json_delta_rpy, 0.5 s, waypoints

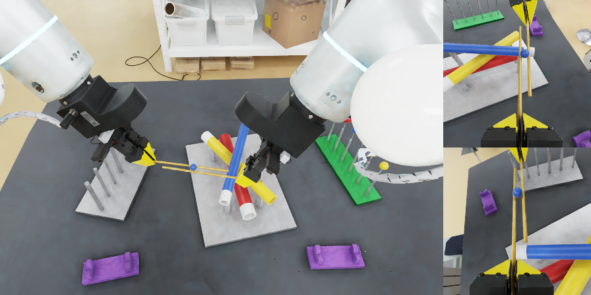R 495 -19 150, -15 54 -83, 93 -20 -30, 3. L 543 156 152, -10 -50 -86, -98 19 0, 4. Camera 183 23 592, 66 -1 -75, -2 -100 -1

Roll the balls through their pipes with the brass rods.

{"right": {"position": {"x": -24.0, "y": -24.3, "z": -5.0}, "rotation": {"roll": -0.1, "pitch": 0.0, "yaw": 0.1}, "grip": 0.00}, "left": {"position": {"x": -26.7, "y": -23.5, "z": -5.6}, "rotation": {"roll": 0.1, "pitch": 0.0, "yaw": -0.3}, "grip": 0.00}}
